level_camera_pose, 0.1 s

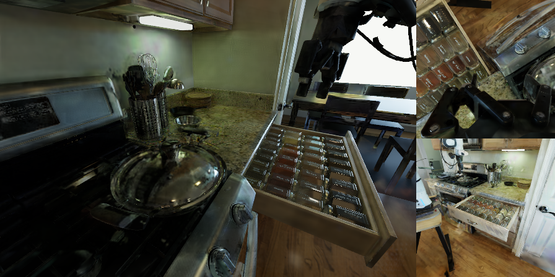R 237 94 392, -14 98 -10, -85 -18 -49, 80. Camera 358, 0 46 89, 100 1 0
R559524348486598490415482451080

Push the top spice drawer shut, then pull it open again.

R569529350476597491414475455073
